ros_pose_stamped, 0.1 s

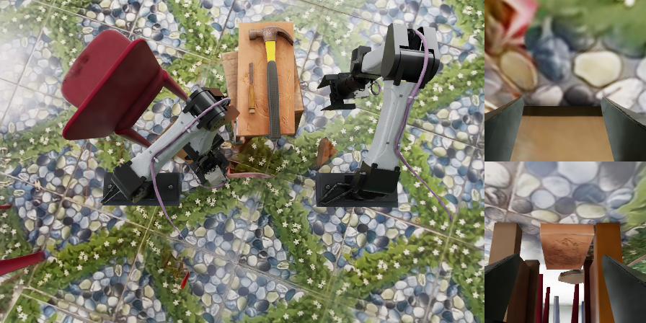R 343 -285 118, -4 24 -97, -99 -14 1, 87. L 95 164 32, -29 -21 -93, -62 79 1, 81. Camera 4 -10 1161, 9 4 -100, 0 -100 -4
right_pose: {position: {x: 0.3435, y: -0.2850, z: 0.1177}, orientation: {x: -0.749, y: 0.651, z: 0.097, w: 0.079}}
right_gripper: {position: 0.0866}
left_pose: {position: {x: 0.0949, y: 0.1636, z: 0.0323}, orientation: {x: 0.322, y: -0.929, z: 0.053, w: 0.173}}
left_gripper: {position: 0.0809}

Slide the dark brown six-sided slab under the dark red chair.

right_pose: {position: {x: 0.3435, y: -0.2850, z: 0.1179}, orientation: {x: -0.748, y: 0.651, z: 0.097, w: 0.079}}
right_gripper: {position: 0.0870}
left_pose: {position: {x: 0.0946, y: 0.1580, z: 0.0311}, orientation: {x: 0.319, y: -0.929, z: 0.060, w: 0.177}}
left_gripper: {position: 0.0818}
